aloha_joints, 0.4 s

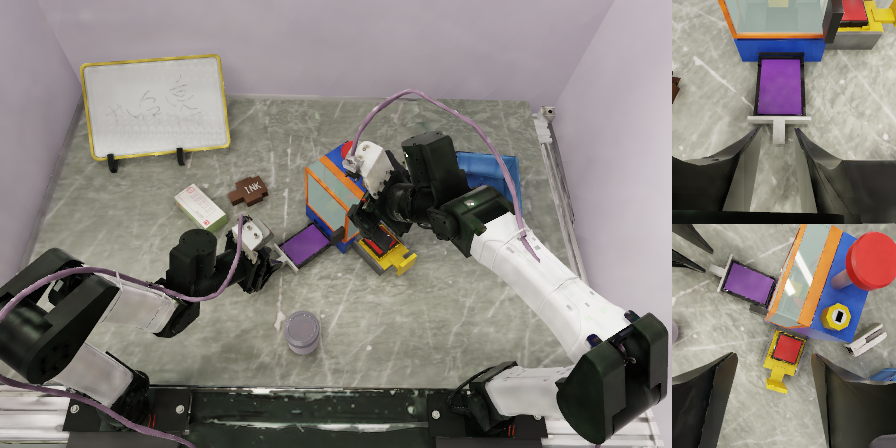R joints 30 75 64 -32 -16 -29, 294 -101 206, 48 59 -65, 86 -48 20, 73. L joints -32 87 16 51 16 7, 277 80 63, 62 -71 -32, -75 -66 -1, 32. Camera -175 -14 938, 52 -3 -86, 1 -100 4
[-0.567, 1.524, 0.272, 0.893, 0.273, 0.126, 0.35, 0.516, 1.301, 1.108, -0.561, -0.276, -0.508, 0.81]

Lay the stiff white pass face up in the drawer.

[-0.430, 1.295, 0.287, 0.572, 0.416, 0.149, 0.88, 0.670, 1.617, 1.569, -0.915, -0.197, -0.713, 0.81]
